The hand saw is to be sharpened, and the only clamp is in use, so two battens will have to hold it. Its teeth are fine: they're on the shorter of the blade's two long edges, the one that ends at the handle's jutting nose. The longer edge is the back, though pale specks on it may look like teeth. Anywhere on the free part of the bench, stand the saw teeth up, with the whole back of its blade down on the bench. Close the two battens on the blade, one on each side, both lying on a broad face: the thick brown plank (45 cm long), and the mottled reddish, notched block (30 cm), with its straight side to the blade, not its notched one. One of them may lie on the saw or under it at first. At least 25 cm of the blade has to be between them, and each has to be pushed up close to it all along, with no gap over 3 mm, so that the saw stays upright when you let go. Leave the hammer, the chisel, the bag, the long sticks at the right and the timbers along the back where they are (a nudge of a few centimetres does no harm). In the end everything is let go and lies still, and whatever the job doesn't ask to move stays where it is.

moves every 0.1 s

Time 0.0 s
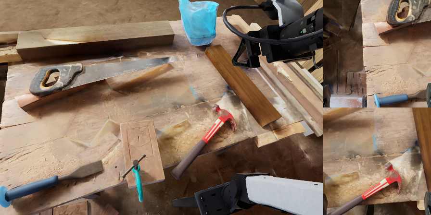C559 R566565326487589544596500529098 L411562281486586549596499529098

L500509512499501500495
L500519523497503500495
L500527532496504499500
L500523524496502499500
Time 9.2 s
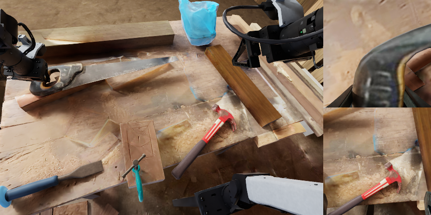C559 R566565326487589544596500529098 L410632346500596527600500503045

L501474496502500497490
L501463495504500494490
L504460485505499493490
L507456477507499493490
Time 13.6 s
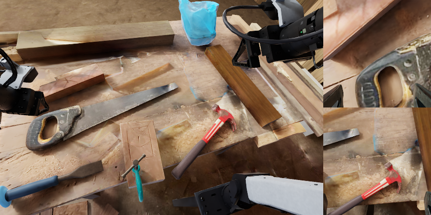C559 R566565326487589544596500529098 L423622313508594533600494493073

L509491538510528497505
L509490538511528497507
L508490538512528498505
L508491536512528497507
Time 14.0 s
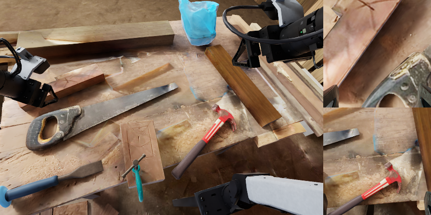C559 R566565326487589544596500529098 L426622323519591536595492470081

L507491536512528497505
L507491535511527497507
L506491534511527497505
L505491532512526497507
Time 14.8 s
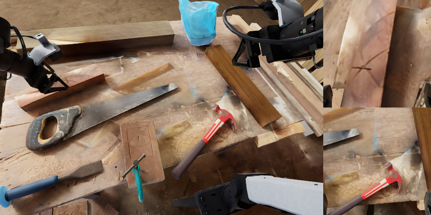C559 R566565326487589544596500529098 L431623342542584535571493430094

L499490513507511498500
L498492514507510499500
L498494512506509499500
L498494511506509499500
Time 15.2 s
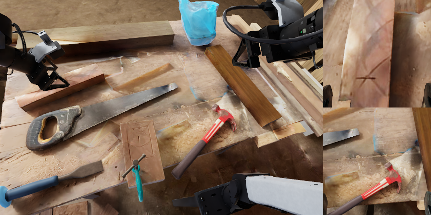C559 R566565326487589544596500529098 L432622345546582534565495424094

L498493512506509499500
L498493511506508499500
L498493508505506499500
L497493505504504499500
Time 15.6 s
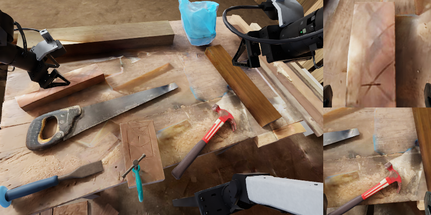C559 R566565326487589544596500529098 L432622347548581533561496421094

L497493504504503499500
L497493503503502499500
L496494503503502499500
L496494503503502499500
L496494503503502499500
L496494503503502499500
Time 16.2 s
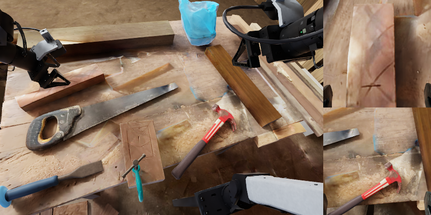C559 R566565326487589544596500529098 L432622348549581533560497420094

L496494503503502499500
L496495502
L495496502
L495497501
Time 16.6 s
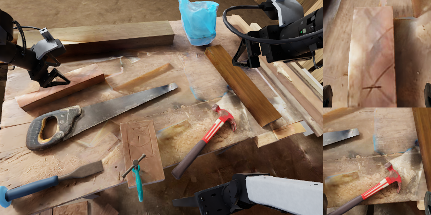C559 R566565326487589544596500529098 L433622348550580534559497419094

L495497501
L495497501
L495497501
L495497501
L495497501
L495497501
L495497501
L493510501
L491522502
L492523500
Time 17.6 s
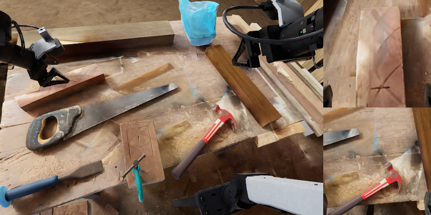C559 R566565326487589544596500529098 L431622350549579537559501419094

L496530494496500499500
L498530494497500499500
L498529495
L498523493
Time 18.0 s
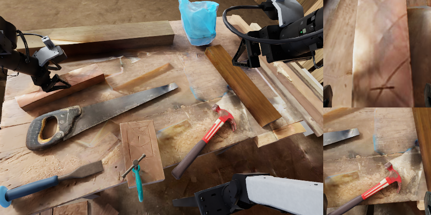C559 R566565326487589544596500529098 L430630350550579536559500419094

L498520493
L499518494
L499518495
L499519494
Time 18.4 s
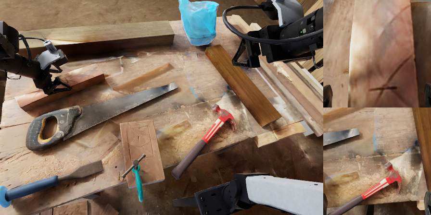C559 R566565326487589544596500529098 L430633350549579536559500419094

L500519494
L500519493
L500518493
L500515493
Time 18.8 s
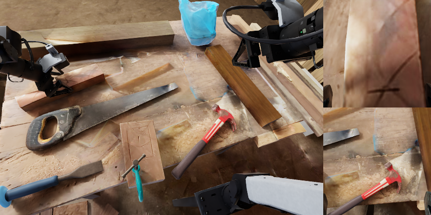C559 R566565326487589544596500529098 L430636350550579536559500419094

L499512494
L499509494
L499508495
L499508495
L499508495
L499508495
L499508495
L499507495
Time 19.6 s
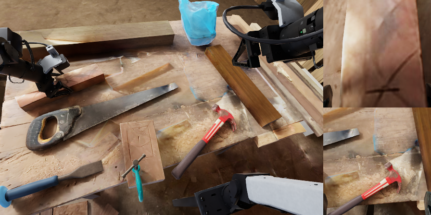C559 R566565326487589544596500529098 L430637349550579535559499419094

L499507495
L500505496
L500503497
L500502498
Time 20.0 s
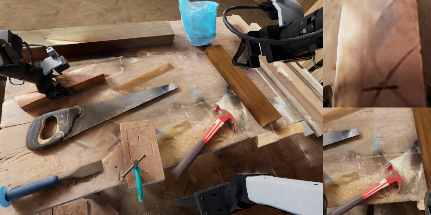C559 R566565326487589544596500529098 L430639348550579535559498419094

L500502498
L500502498
L500502498
L500502498
L500501498
L500502498
L500502498
L500502498
L500502498
L500502498499500500460
L500501499500500500460
L500500499500500500460
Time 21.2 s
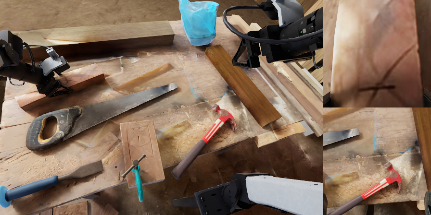C559 R566565326487589544596500529098 L430639348550579534559498419069

L500500500500500501460
L499500500500500501460
L499500500500500501460
L499491500
L499482501
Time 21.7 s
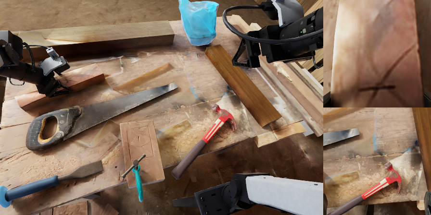C559 R566565326487589544596500529098 L430639348550579534559498419070

L500468503
L501454506
L513451518505500502490
L526451529509501501490
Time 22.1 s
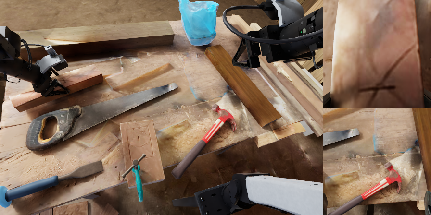C559 R566565326487589544596500529098 L430635346549583529560493420070

L530455530510501499490
L544461525507502498490
L549465523506501497490
L542466521506500497490
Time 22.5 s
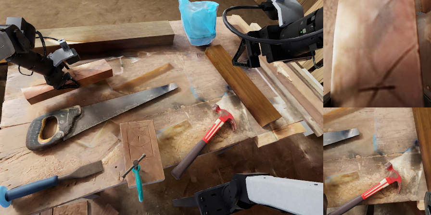C559 R566565326487589544596500529098 L438632350548583528558494419070

L543466521507500497490
L545466523508500497490
L541466523509500498490
L546466522508501497490
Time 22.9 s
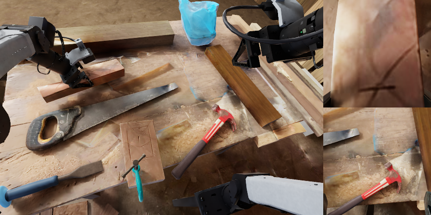C559 R566565326487589544596500529098 L451633354548583527557493418070

L549466522508501497490
L544465521509501497490
L546467521509500497490
L548467524510500497490
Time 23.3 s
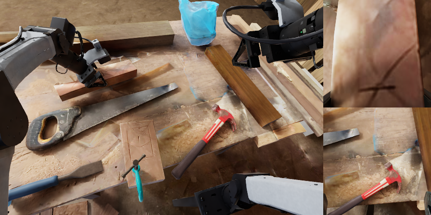C559 R566565326487589544596500529098 L463634357549583526555494417070

L539467523510500497490
L539469523510500496490
L540471525510499496490
L536475525510499496490
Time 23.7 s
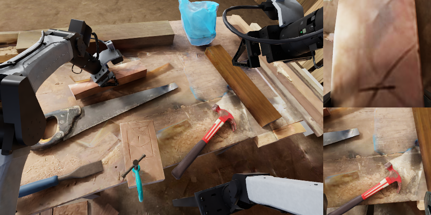C559 R566565326487589544596500529098 L472637361549583528555495417070

L533478522510499496490
L525483515508500496490
L519489510505500497490
L513494505503500498490
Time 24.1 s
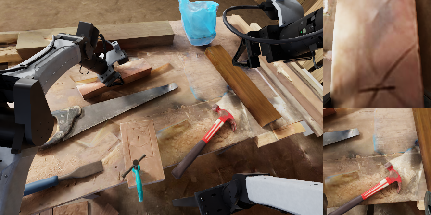C559 R566565326487589544596500529098 L476639364550581530555497417070

L511502504
L511502503
L510502500
L509502498
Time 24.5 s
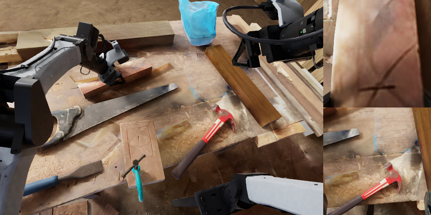C559 R566565326487589544596500529098 L477639365551579533556498417069

L509502498
L509502498499500501530
L509502498499500501530
L508501498500500501524
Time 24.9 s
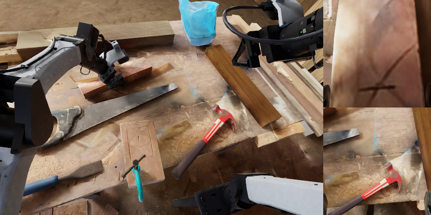C559 R566565326487589544596500529098 L477639365551579533556498417097

L509501499
L509501498
L509499498
L503482494
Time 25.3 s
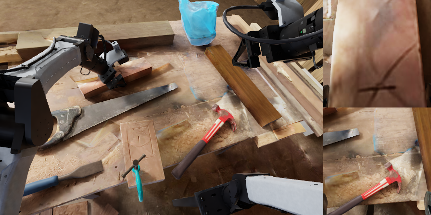C559 R566565326487589544596500529098 L477640365551579532556498417098

L498465489
L490451481
L486435477504501500500
L480435475506500500500
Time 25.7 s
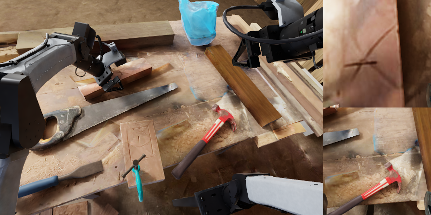C559 R566565326487589544596500529098 L474635357550582527556493417098

L477440472506499500500
L482453475505499501500
L481464475501496502500
L477472473498493504500
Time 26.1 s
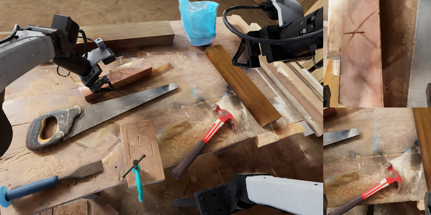C559 R566565326487589544596500529098 L468627349550582527557492418098

L481475481499493504500
L478476483497489506494
L476479482493486507494
L471482477490482509494
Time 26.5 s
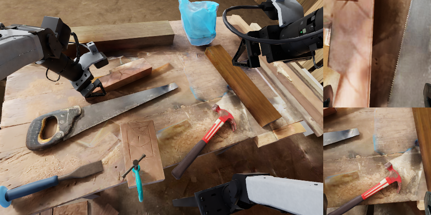C559 R566565326487589544596500529098 L462626339544587521565486425092

L467483479490480510500
L466483478489479511494
L466483478489479511500
L466484478490479512495
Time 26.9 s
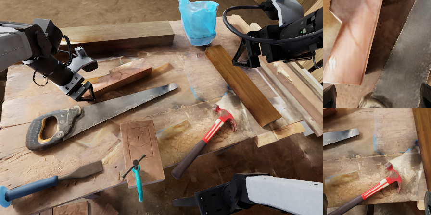C559 R566565326487589544596500529098 L453627331534593512578480441085

L466485478490479512500
L465485477489479512495
L465485477489479512500
L465485478490479513494
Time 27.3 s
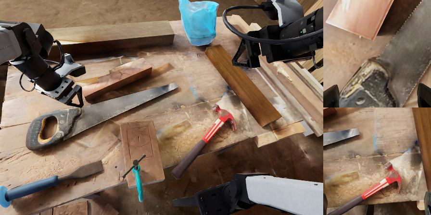C559 R566565326487589544596500529098 L444628322524597500589478460079

L466485479490480513500
L466485478490480513494
L465486479490480513500
L465487480490480514495
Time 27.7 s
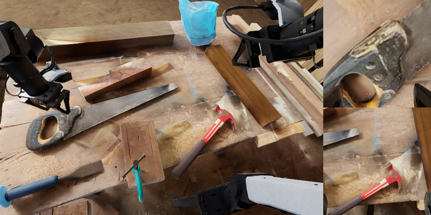C559 R566565326487589544596500529098 L435628313517598486596481481072

L465489480489480514500
L467490483490482514495
L470492487491484513500
L473494490493486512500
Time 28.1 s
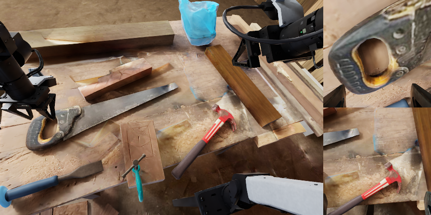C559 R566565326487589544596500529098 L427627305513596475599487500067

L480496495495490510500
L483495496496492509500
L484495497497493508500
L484495497497493508500
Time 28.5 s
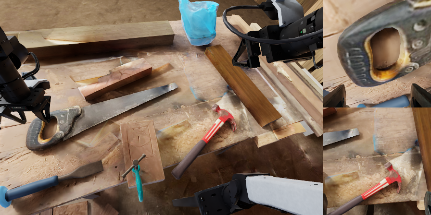C559 R566565326487589544596500529098 L424627302511595470599491508067

L484495497497494508500
L485495497497494507500
L486495497497495507500
L485495497497495507500
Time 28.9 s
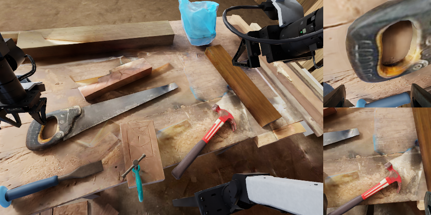C559 R566565326487589544596500529098 L422627300511593466599493514067

L487494499498496507500
L489494502500497507500
L491494503501498506500
L492494503501499506500
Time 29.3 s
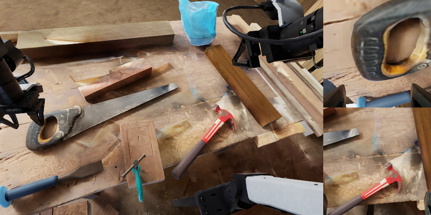C559 R566565326487589544596500529098 L421628299511593465599495516067

L492494503501499506500
L492494503501499506500
L492494503501499505500
L493494503501499505500
L493494503501499505500
L493494503501499505500
L493494503501499505500
L493494503501499505500
L494494503501500504500
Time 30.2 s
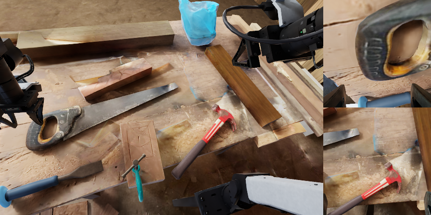C559 R566565326487589544596500529098 L420627300509593465599497517067

L495496502500500503500
L497497501
L498499500
hold
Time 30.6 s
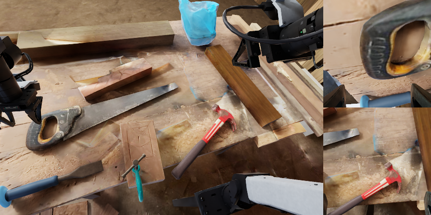C559 R566565326487589544596500529098 L419626300507593465599499517067

hold
R507510509499499500500 L500507498500500501494
R515520517497499499500 L500514497500500501494
R518528522495497499500 L501520494
R519533524494496499500 L503522491
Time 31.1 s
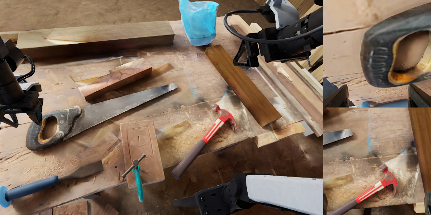C559 R570571331488590542596499529098 L419630300506594467599499517061

R519533524495495499500 L503522491
R518531522495494499500 L503522491
R518531522495494499500 L503522491
R519532523495494500500 L503523492
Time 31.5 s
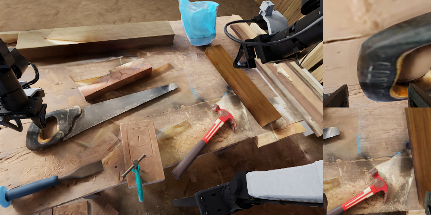C559 R577580340489592538595499531098 L419636300506594467599499517061

R519532523495495500500 L503523492497500499500
R519532523495495500500 L503517492497500499500
R518532523496494500500 L503510492497500499500
R519531523496495500500 L502506493
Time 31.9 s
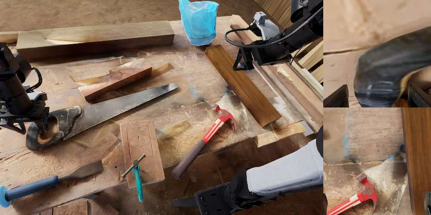C559 R584591348489594532594499534098 L419640299506594467599499517061

R519530524496495500500 L502505494
R520528526497495499500 L502505494
R521524528499495499500 L502505494
R521522528499495499500 L502505494
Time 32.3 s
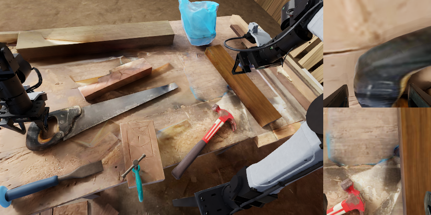C559 R590602355489596526593501537098 L419640299506594467599499517061

R522523528499496499500 L502505494
R522524529499496499500 L502505495
R523525528498496499500 L502503497
R524525528498496498500 L501502499
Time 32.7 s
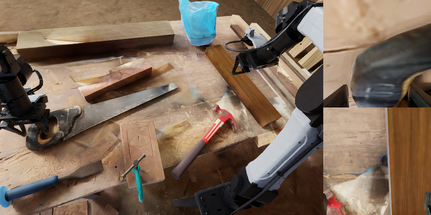C559 R596610364489597522592501539098 L419641298507594465599499517061

R523524526498496498500
R517517518499497498500
R515514514499497499500
R514511513499498499500
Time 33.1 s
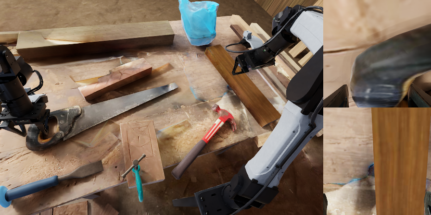C559 R600617370490597520591501542098 L419641298507594465599499517061

R514512513
R513513511498498499500
R511512509
R511509508
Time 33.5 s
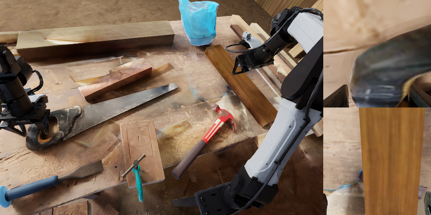C559 R603620373490598519590501543098 L419641298507593465599499517061

R510508506
R510508506499499499500
R509509506
R509509505
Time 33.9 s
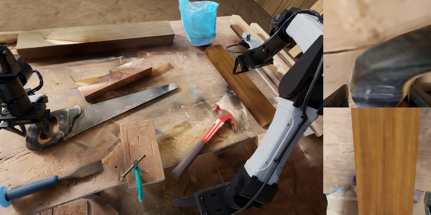C559 R604622375490598518590501544098 L419641298507593465599499517061

R508507503
R507504502
R506503501
R505503501
